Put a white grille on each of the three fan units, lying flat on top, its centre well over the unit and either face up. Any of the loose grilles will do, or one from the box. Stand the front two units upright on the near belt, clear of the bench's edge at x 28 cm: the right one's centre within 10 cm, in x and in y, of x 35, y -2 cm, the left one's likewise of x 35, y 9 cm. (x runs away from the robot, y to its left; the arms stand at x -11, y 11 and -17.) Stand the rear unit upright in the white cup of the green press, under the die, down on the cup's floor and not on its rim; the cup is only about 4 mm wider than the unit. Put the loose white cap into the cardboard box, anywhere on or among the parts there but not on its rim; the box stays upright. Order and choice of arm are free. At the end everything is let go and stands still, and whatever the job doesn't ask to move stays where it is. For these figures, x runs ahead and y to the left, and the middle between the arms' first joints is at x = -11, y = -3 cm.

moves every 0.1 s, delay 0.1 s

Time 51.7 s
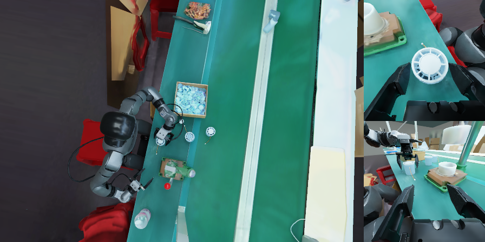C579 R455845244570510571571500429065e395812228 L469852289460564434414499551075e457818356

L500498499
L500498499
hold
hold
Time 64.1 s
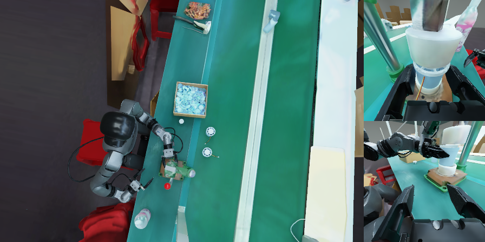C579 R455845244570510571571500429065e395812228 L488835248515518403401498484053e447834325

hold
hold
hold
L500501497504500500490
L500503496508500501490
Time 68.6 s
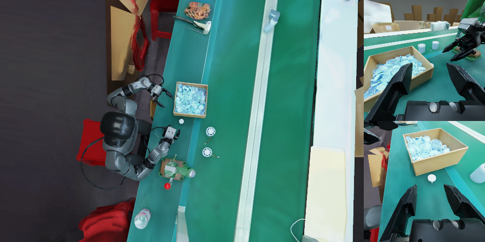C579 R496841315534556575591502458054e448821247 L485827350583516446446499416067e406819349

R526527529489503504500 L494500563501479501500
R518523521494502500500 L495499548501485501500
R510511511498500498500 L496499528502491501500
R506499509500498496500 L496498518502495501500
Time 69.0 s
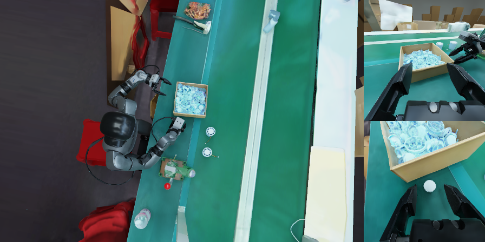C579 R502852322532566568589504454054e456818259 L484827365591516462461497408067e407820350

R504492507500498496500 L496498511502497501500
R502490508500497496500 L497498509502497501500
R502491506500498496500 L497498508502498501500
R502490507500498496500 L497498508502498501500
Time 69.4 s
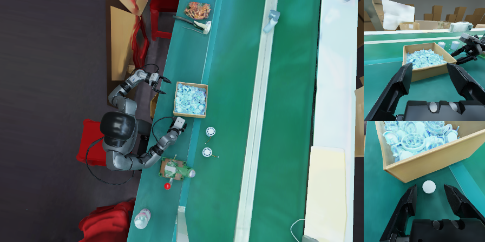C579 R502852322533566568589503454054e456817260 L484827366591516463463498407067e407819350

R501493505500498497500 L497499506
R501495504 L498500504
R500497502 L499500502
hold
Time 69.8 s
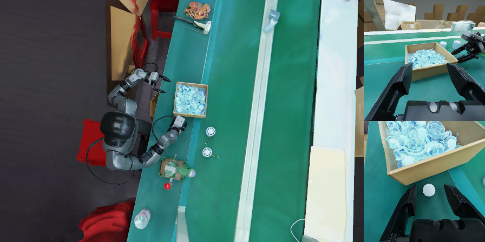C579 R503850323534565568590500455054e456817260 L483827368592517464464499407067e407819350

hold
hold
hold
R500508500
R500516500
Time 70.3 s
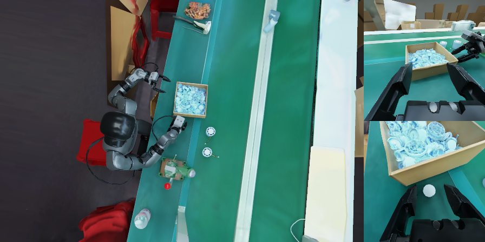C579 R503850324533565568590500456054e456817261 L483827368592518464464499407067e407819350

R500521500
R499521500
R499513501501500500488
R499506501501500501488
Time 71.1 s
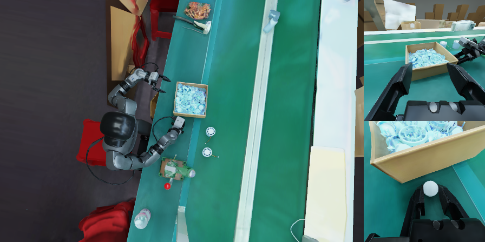C579 R503856324533565568590500456027e455818261 L483827368592518464464499407067e407819350

R499492500500501500491
R499482500500501500491
R499466499
R499457498
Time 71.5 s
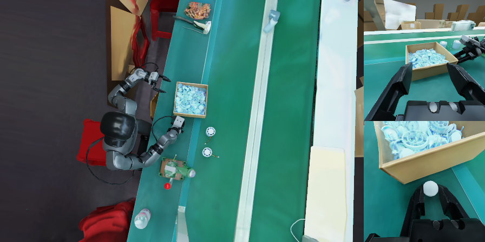C579 R503852324534565568590499456027e456817261 L483827368592518464464499407067e407819350

R498455498
R497457499
R498468498
R499476498
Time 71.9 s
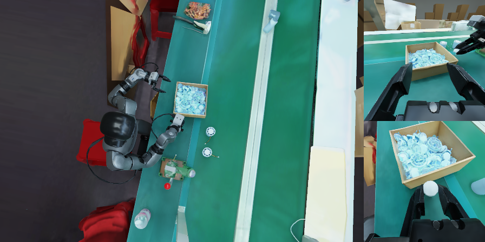C579 R502837323535565568590499456027e459814261 L483827368592518464464499407067e407819350

R499487499
R500494500
R500498500
hold
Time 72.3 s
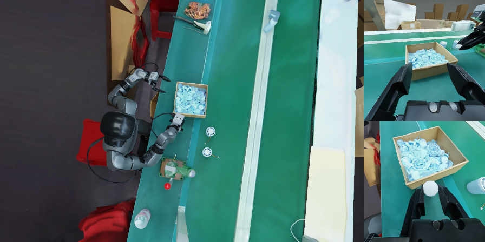C579 R502834323534565568590500455027e460812261 L483827368592518464464499407067e407819350

hold
hold
hold
hold
hold
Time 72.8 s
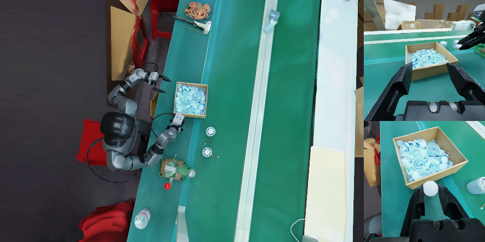C579 R502834323534565568589500455027e461812262 L483827368592518464464499407067e407819350

hold
R501499512500498500490
R501498524500497500490
R503499538500495501490
R504501544499495501490
R506510540499496500490
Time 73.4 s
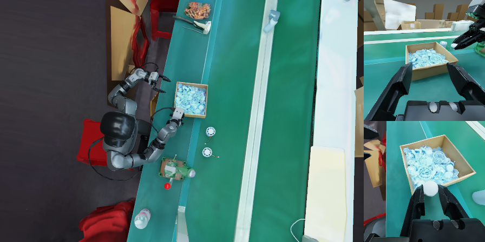C579 R502831336529564571592500462026e462807270 L483827368592518464464499407067e407819350

R506519533499497501490
R508526516
R506528507
R505520498
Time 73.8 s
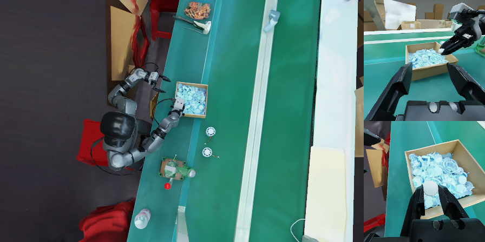C579 R503837346527564572593502464027e461802279 L483827368592518464464499407067e407819350

R502511498
R501504498499500499519
R502503497499500499519
R501504497499500499513
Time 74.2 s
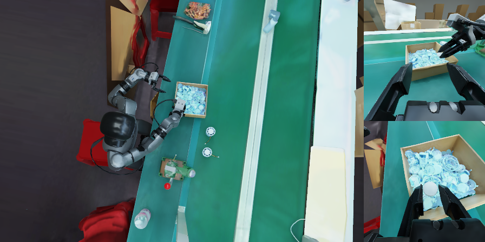C579 R503839346527564572593502464042e461802280 L483827368592518464464499407067e407819350

R501503498
R501501498
hold
hold
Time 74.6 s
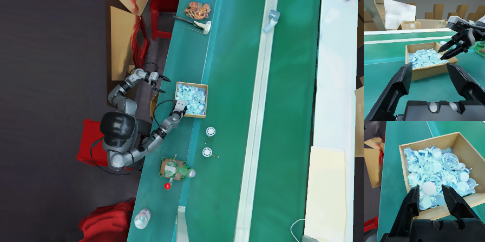C579 R503840345527564571593501464044e461802279 L483827368592518464464499407067e407819350

hold
hold
hold
R498492494499501500505
R496482488500501500505
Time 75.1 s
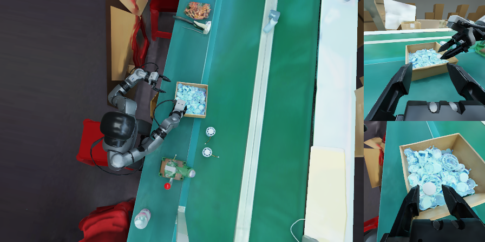C579 R503840345527565571593501464045e461804278 L483827368592518464464499407067e407819350

R491478479500503500508
R485479475501505500506
R482484468501508500508
R481486463501510500505
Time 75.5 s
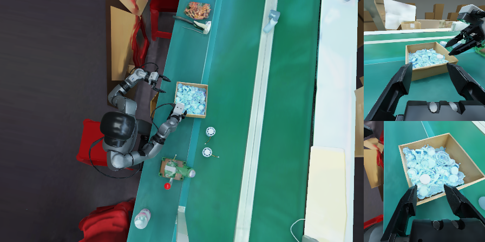C579 R501834335533565568590500457055e460809271 L483827368592518464464499407067e407819350

R485488469501509500505
R489489476501507500500
R495493488500504500500
R498497494
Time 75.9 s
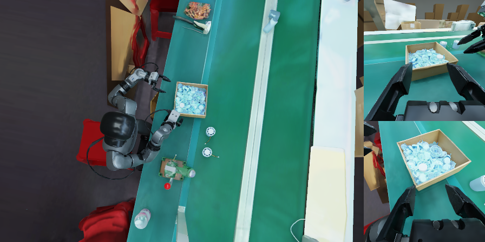C579 R496831325540565565586500448060e457815266 L483827368592518464464499407067e407819350

hold
R498499502
R499499502
R499499502
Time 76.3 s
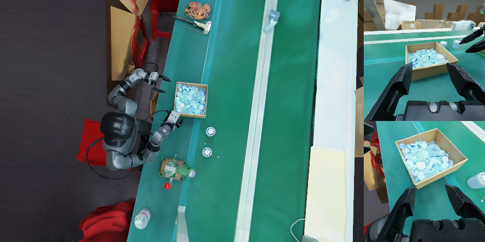C579 R497831325540565564585499448060e457815266 L483827368592518464464499407067e407819350

R499499502
hold
hold
hold
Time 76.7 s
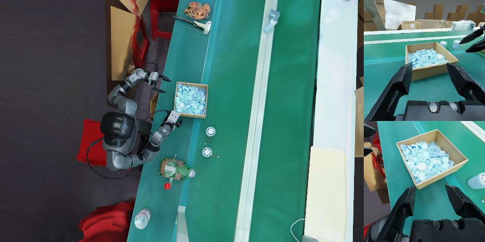C579 R496831325540565565585500448060e457815266 L483827368592518464464499407067e407819350

hold
hold
hold
hold
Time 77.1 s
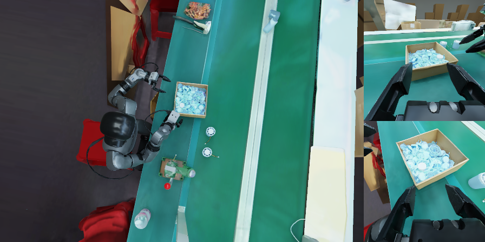C579 R496831325539565565585500448060e457815266 L483827368592518464464499407067e407819350

hold
hold
hold
hold
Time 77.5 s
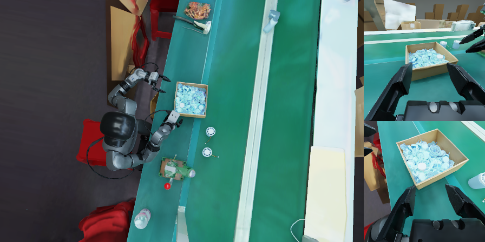C579 R496831325539565565585500448060e457815266 L483827368592518464464499407067e407819350

hold
hold
hold
hold
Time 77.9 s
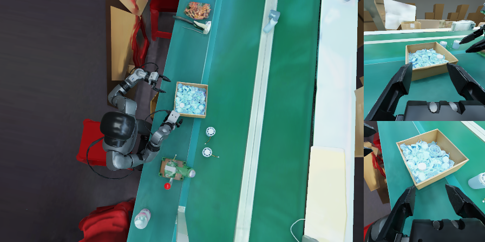C579 R496831325539565565585500448060e457815267 L483827368592518464464499407067e407819350

done
